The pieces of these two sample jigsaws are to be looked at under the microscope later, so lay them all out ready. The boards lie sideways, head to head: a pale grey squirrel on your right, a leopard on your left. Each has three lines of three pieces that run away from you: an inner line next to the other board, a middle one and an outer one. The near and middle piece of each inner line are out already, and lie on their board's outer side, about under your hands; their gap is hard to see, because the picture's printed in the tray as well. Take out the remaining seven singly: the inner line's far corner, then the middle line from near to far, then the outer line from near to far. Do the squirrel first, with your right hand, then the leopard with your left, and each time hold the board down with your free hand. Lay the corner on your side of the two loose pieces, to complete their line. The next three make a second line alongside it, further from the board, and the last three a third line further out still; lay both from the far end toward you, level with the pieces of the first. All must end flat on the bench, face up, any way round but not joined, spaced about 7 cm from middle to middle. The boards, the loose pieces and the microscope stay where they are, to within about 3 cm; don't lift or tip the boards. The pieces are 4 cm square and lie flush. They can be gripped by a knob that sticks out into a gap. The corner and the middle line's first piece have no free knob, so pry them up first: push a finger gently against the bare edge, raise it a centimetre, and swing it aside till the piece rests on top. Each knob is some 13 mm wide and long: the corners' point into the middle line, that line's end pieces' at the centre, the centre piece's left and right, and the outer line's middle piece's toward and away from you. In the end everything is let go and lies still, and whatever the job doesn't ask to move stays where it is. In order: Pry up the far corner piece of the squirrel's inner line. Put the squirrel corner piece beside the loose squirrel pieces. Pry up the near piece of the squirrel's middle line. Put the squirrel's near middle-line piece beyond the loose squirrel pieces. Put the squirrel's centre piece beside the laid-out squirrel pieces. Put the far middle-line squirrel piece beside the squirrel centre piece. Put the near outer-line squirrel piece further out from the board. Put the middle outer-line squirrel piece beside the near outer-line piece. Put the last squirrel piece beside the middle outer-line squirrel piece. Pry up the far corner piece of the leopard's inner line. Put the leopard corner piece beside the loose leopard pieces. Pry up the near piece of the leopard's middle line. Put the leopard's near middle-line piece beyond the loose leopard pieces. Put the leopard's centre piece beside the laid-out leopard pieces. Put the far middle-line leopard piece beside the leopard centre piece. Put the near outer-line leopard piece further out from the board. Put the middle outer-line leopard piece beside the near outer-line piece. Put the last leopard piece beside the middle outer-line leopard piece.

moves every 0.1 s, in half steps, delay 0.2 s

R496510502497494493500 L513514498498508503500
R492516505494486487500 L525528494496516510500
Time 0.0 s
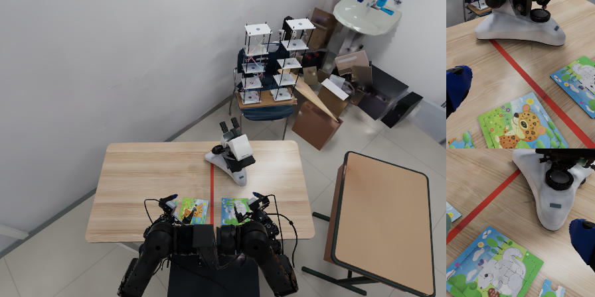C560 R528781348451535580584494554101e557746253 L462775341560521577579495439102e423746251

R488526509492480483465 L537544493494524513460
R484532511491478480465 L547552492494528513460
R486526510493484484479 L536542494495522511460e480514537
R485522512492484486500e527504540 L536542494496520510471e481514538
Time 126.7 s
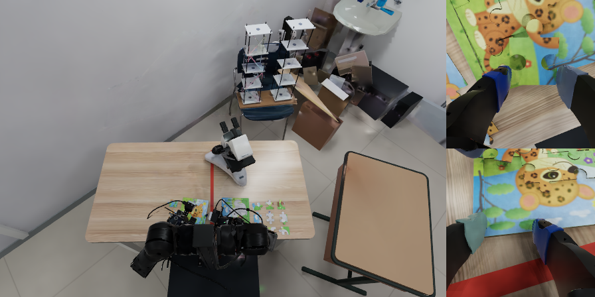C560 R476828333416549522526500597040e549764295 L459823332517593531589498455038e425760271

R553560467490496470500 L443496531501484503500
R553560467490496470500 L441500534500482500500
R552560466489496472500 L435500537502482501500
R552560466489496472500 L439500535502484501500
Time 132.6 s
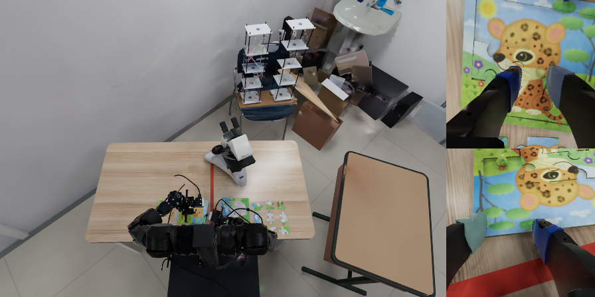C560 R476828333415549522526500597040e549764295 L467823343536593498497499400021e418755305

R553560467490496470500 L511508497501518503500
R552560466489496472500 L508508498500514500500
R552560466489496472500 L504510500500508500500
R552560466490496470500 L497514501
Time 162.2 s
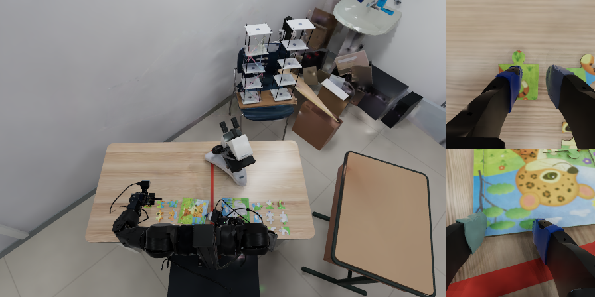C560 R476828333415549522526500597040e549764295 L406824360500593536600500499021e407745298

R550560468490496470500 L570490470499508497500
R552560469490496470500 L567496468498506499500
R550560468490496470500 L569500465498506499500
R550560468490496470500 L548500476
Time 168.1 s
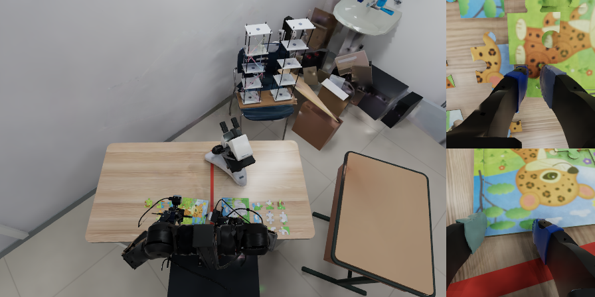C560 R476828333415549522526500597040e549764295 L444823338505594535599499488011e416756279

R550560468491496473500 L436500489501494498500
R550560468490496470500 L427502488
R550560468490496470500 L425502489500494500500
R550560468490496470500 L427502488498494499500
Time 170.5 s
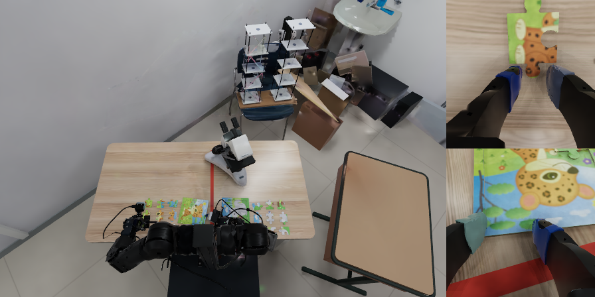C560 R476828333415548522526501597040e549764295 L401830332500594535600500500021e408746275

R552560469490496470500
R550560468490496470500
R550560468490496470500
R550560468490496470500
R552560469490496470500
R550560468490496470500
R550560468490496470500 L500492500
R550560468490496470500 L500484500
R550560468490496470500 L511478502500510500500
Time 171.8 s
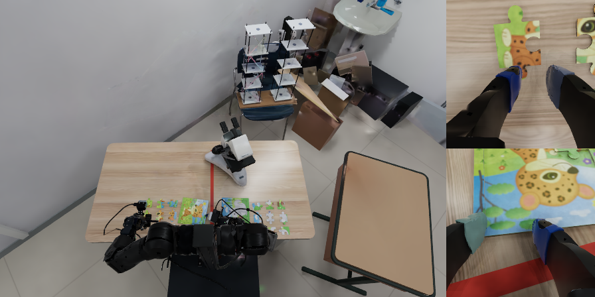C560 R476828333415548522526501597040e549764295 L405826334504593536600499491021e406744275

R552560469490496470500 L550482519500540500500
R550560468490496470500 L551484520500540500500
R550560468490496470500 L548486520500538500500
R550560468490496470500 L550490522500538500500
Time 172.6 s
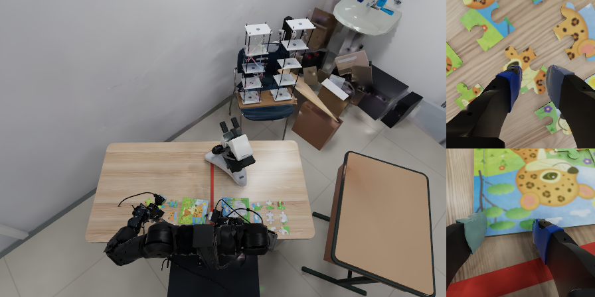C560 R476828333415548522526501597040e549764295 L424822340522593528579500439021e406745282

R550560468490496470500 L548498520502538501500
R550560468490496470500 L548500518500538500500
R550560468490496470500 L550500519500538500500
R550560468490496470500 L548500520500536500500
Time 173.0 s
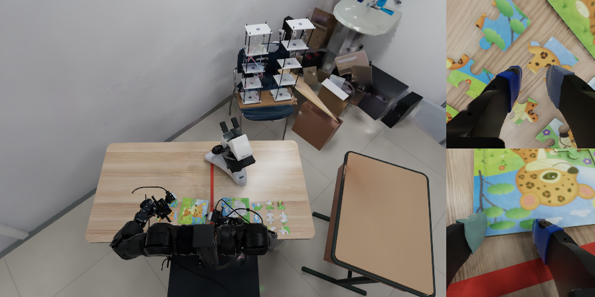C560 R476828333415548522526501597040e549764295 L434821344529593521559499419021e408748287

R550560468490496470500 L550498519500536500500e507500549
R550560468490496470500 L547502519500538500500e509496555
R552560469490496470500 L547504519502540501500
R550560468490496470500 L546506521502536501500
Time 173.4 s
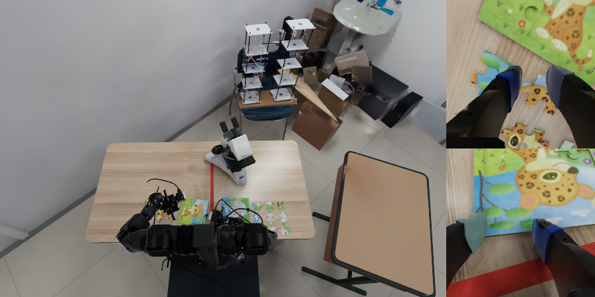C560 R476828333415548522526501597040e549764295 L445822347534593511534499406021e411751296

R550560468490496470500 L550506519498536499500
R550560468490496470500 L522506514501522503500
R550560468490496470500 L516504512501520503500
R552560469490496470500 L523506509499524502500
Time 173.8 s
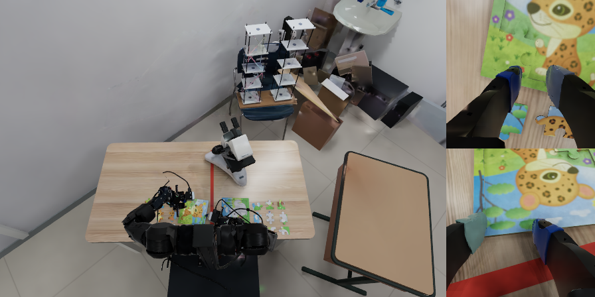C560 R476828333415548522526501597040e549764295 L454823351536593503509499400021e414749307

R550560468490496470500 L524504515502522501500
R550560468490496470500 L514502508502512501500
R550560468490496470500 L507506504499512502500
R553560467490496470500 L510506504500514500500
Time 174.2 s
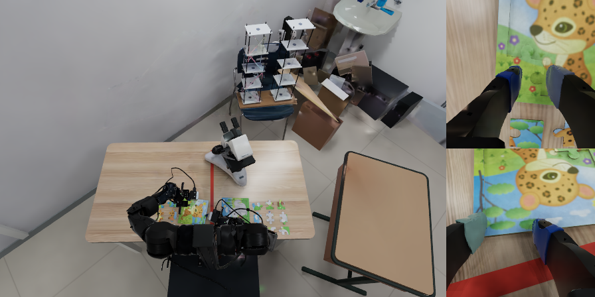C560 R476828333415548522526501597040e549764295 L459824353536593498495500400021e417747315

R552560469490496470500 L511504509502514501500
R550560468490496470500 L507504504501508503500
R550560468490496470500 L501508503
R550560468490496470500 L499512502
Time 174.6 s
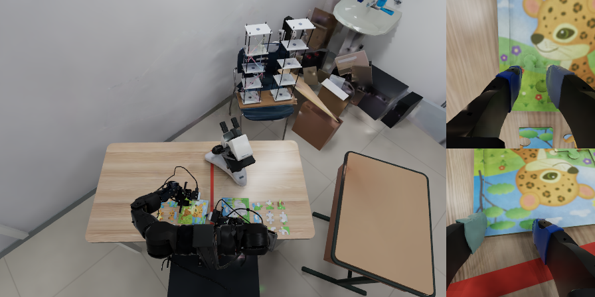C560 R476828333415548522526501597040e549764295 L461825354536593495486500401021e419745319

R550560468490496470500 L497516501
R552560466490496470500 L498512499
R550560468490496470500 L501506498
R550560468490496470500 L499504497
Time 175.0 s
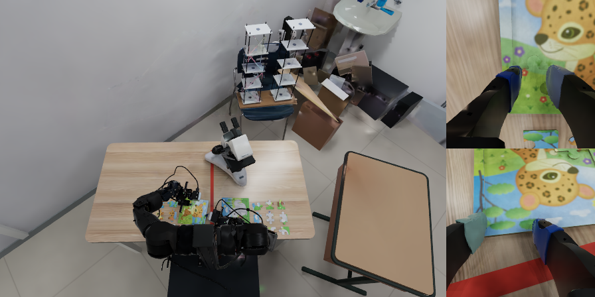C560 R476828333415548522526501597040e549764295 L461826355535594494485500401021e421746320

R550560468490496470500
R550560468490496470500
R550560468490496470500
R552560469490496470500
R552560469490496470500
R550560468490496470500
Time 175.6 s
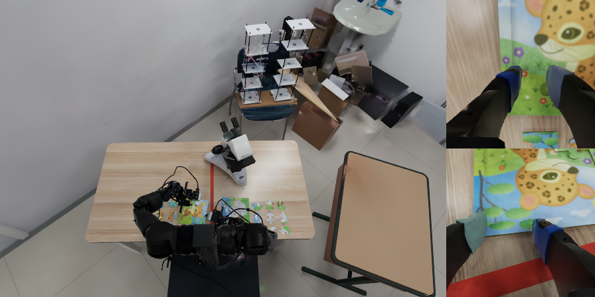C560 R476828333415548522526501597040e549764295 L461827354535594494485500401021e421746320

R550560468490496470500 L502510497
R552560469490496470500 L505520496
R550560468490496470500 L503520495
R550560468490496470500 L501514498e510516492
R550560468490496470500 L499508502e505514491
R550560468490496470500
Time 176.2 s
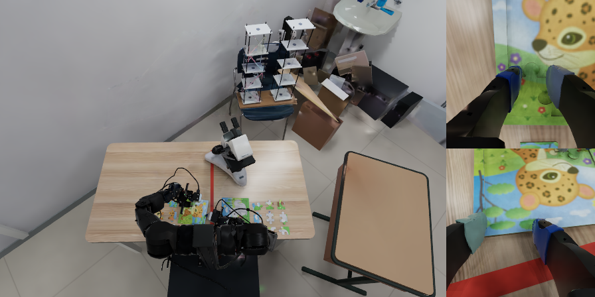C560 R476828333415548522526501597040e549764295 L461830354535594495485500401021e422748320

R550560468490496470500 L501502498498500499486
R552560469490496470500 L499502497500502500486
R552560469490496470500 L500502500502502501493
R550560468490496470500 L499502502
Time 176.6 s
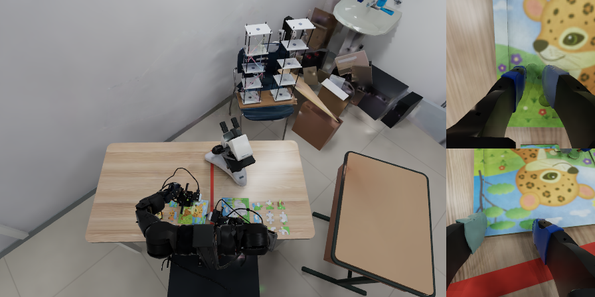C560 R476828333415548522526501597040e549764295 L462830354536593494485499401011e423749319

R550560468490496470500 L500496500
R550560468490496470500 L503488499
R550560468490496470500 L503474499500498500505
R552560469490496470500 L502460501
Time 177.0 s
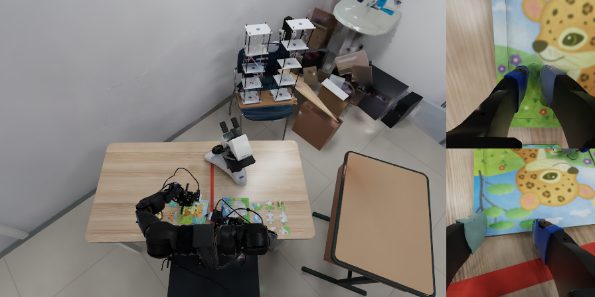C560 R476828333415548522526501597040e549764295 L462830354535594494484500401011e423749319

R550560468490496470500 L501470506
R550560468490496470500 L502486504
R552560469490496470500 L503494499
R550560468490496470500 L502496501
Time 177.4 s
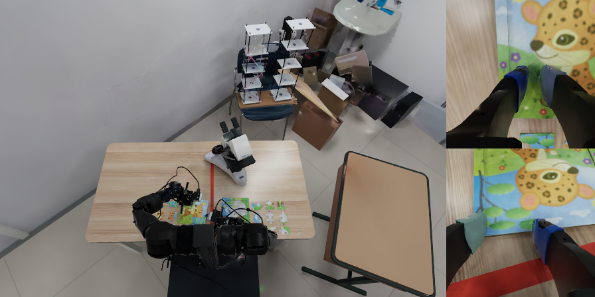C560 R476828333415548522526501597040e549764295 L462826353535594494485500401011e420746319

R550560468490496470500 L499496502
R550560468490496470500 L499496502
R550560468490496470500 L499496502
R552560466490496470500
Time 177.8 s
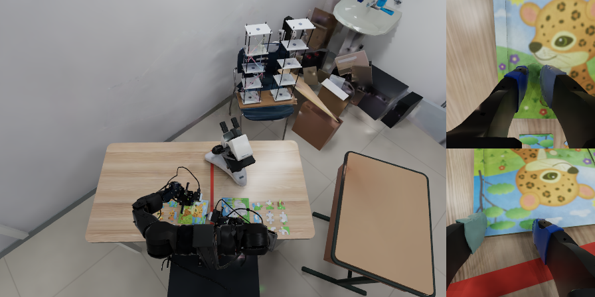C560 R476828333415548522526501597040e549764295 L462826353535594494485500401011e420746319

R552560469490496470500
R550560468490496470500
R550560468490496470500 L483494490
R550560468490496470500 L466490479500498500500
R552560469490496470500 L446492469499496502500
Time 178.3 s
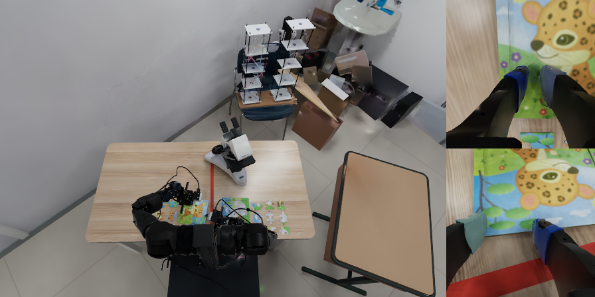C560 R476828333415549522526501597040e549764295 L462825353535593495485500401011e419746319

R550560468490496470500 L441494462498494499500
R552560466490496470500 L446496462
R552560469490496470500 L444500461499496502500e468494450
R550560468492496471500 L444502461e471496447
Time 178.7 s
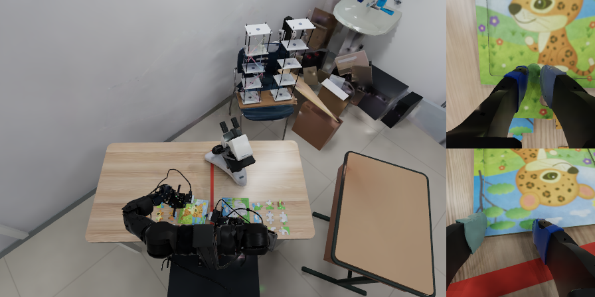C560 R476828333415549522526501597040e549764295 L451822348536593495489500401011e412742313

R550560468492496471500 L440502456498496499500
R550560468490496470500 L436502458499496502500
R552560466489496472500 L437502461500494500500
R550560468490496470500 L438502459
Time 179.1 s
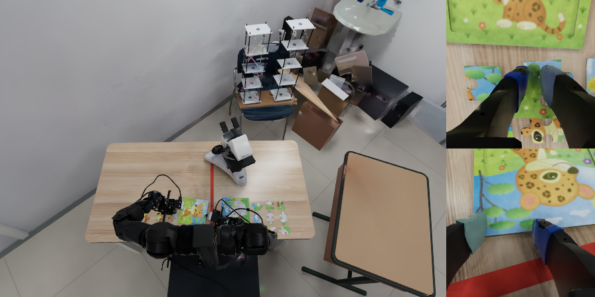C560 R476828333415549522526501597040e549764295 L440822340536593496491500400011e405739305

R550560468490496470500 L433504456498496503500
R550560468490496470500 L432506458498496503500e487486464
R550560468490496470500 L434506459499496502500e489490465
R550560468490496470500 L435510460499492502500
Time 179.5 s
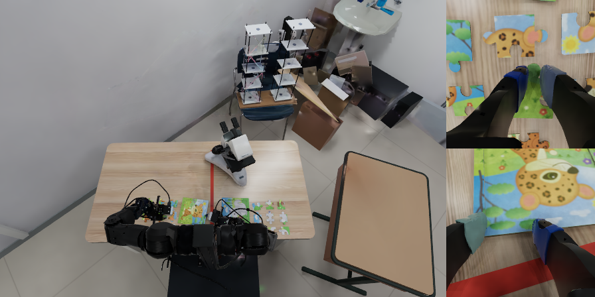C560 R476828333415549522526501597040e549764295 L428822333537593498494500400011e401734299

R550560468490496470500 L439514465501494503500
R550560468492496471500 L447516467
R550560468490496470500 L460514473498498503500
R550560468490496470500 L469516478
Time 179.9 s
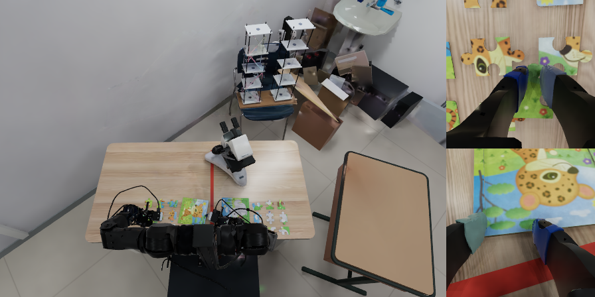C560 R476828333415549522526501597040e549764295 L416824327537593500497501400011e400733294

R552560466490496470500 L476516483499498502500
R553560467490496470500 L478516482
R550560468490496470500 L485516486e505518491
R550560468492496471500 L488514488e506518490
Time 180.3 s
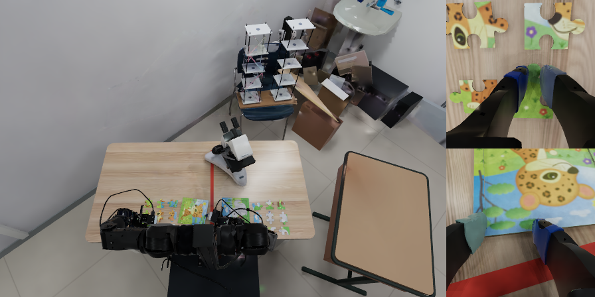C560 R476828333415549522526500597040e549764295 L409826323535594500500501400011e400733293

R550560468490496470500 L491510492498496499500
R550560468489496472500 L495512492
R550560468492496471500 L499516494
R550560468492496471500 L502514497
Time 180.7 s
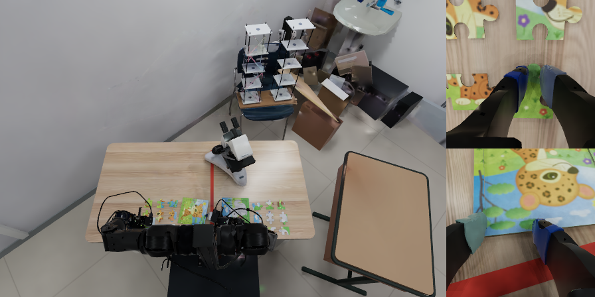C560 R476828333415549522526501597040e549764295 L407828322536593500500500400011e401736293

R550560468490496470500 L502510497
R552560466490496470500 L499506497500502500514
R550560468490496470500 L499504497500502500510
R552560469490496470500 L499502497499500502505
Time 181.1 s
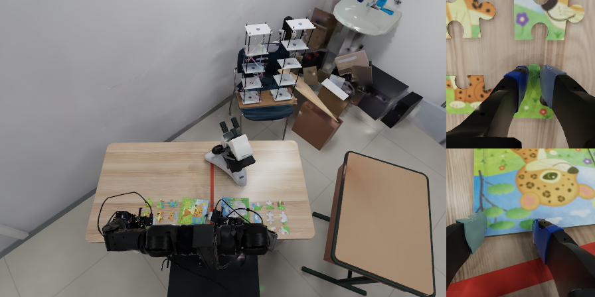C560 R476828333415549522526501597040e549764295 L407830321536593500500500400015e401737293

R552560469490496470500
R550560468490496470500
R550560468490496470500
R550560468490496470500
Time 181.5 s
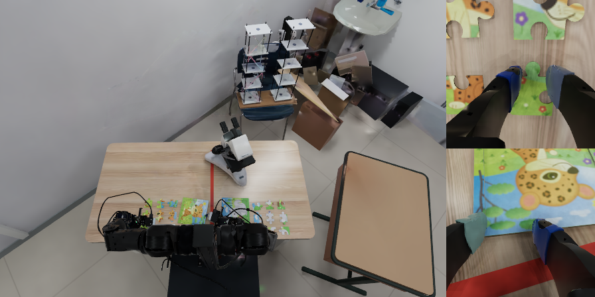C560 R476828333415549522526501597040e549764295 L407830321536593500500500400021e401737293

R550560468490496470500
R550560468492496471500
R552560469492496471500
R550560468490496470500
R533540478490496470500 L500492500
R515522491490496470500 L500484500
R501504498491498476500 L497470498
R490488505493498484500 L493460496
R493480503497498493500 L493444493
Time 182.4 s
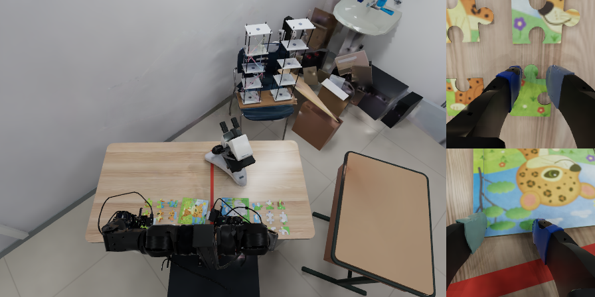C560 R476828333420556520525501597040e550763295 L408828321536593499500499400021e401735292

R498474503 L491432492
R505482503 L491444492
R507476500 L496458495
R509468494 L499460494
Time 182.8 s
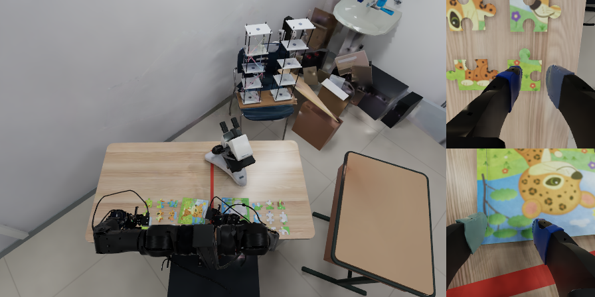C560 R475825333423561517523501597040e551763295 L405817320535594500500500400021e398725289

R510460492 L499474497
R511462493 L497490498
R510466495
R508472495
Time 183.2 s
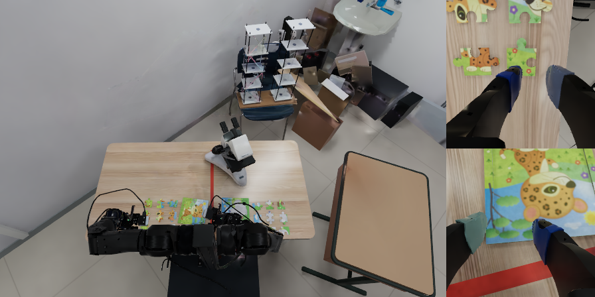C560 R475819332423561517523501597040e555761293 L404811319535594500500500400021e397719287

R508478495
R507482497
R508486498
R506486499
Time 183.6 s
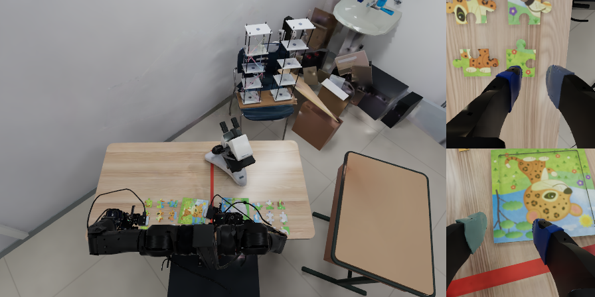C560 R476813331422561517522501598040e558759292 L404811318535594500500499400021e397719287

R507486497
R506486499
R506492499
R504498500
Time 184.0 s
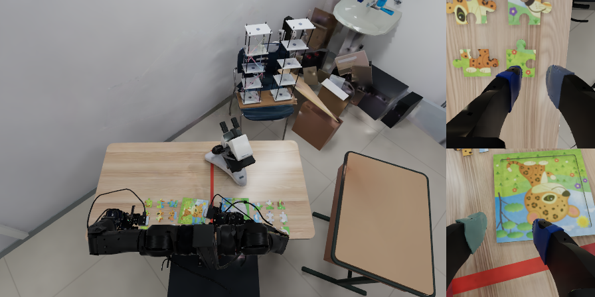C560 R477810330422561517522501598040e560758292 L404811319535594500500499400021e397719287

R504500500
R504500500
R504500500
R504502500
hold
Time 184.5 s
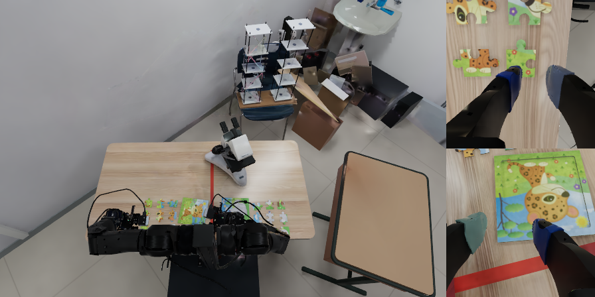C560 R477810330422561517522501597040e560758292 L404811319535594500500499400021e397719287

hold
hold
hold
hold
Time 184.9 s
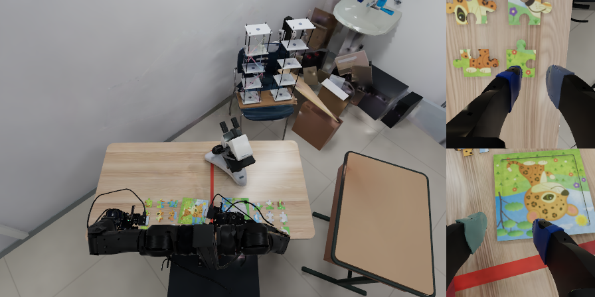C560 R477810330423561517523501597040e561758291 L404811319535594500500499400021e397719287

hold
hold
hold
hold
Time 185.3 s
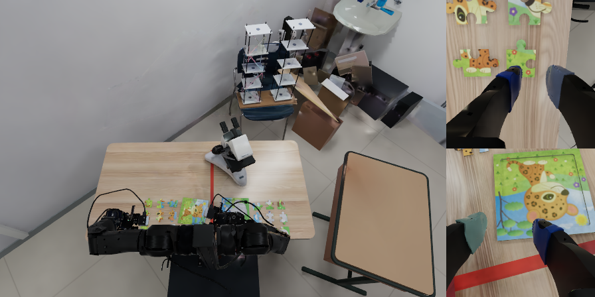C560 R477810330423561517523501597040e561758291 L404811319535594500500499400021e397719287

hold
hold
hold
hold
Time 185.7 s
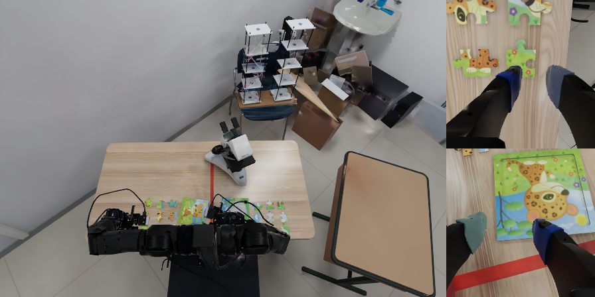C560 R477810330423561517523501597040e561758291 L404811319535594500500499400021e397719287

done
